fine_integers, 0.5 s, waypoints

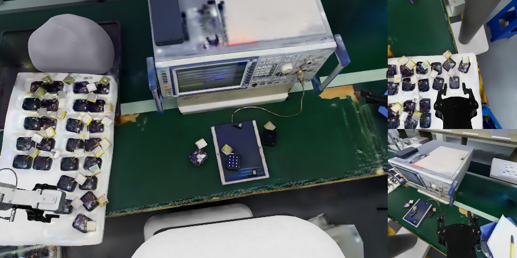R 362 -424 273, 74 32 -59, 42 -91 3, 70. L 244 374 64, -8 -33 -94, -98 22 0, 50. Camera 117 28 861, 33 -5 -94, -15 -99 0
36151,-42396,27340,-25998,-5903,-13256,7000,24440,37373,6407,17816,-22257,3131,4966

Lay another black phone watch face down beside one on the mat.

36151,-42396,27340,-25998,-5903,-13256,7000,24273,37601,2807,17395,-22524,3041,5025
